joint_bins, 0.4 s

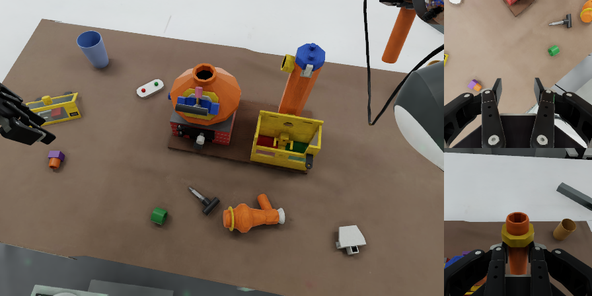R joints 2 -15 16 -111 -28 140 37, 619 -225 462, 78 -9 -62, -5 -100 8, 27. L joints -28 -48 20 -138 2 101 30, 348 382 301, 12 -24 -97, -64 -76 11, 50. Camera 140 4 763, 45 8 -89, 19 -98 1

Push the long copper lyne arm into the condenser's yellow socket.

128 137 146 136 92 122 142 0 128 128 128 128 128 128 128 146
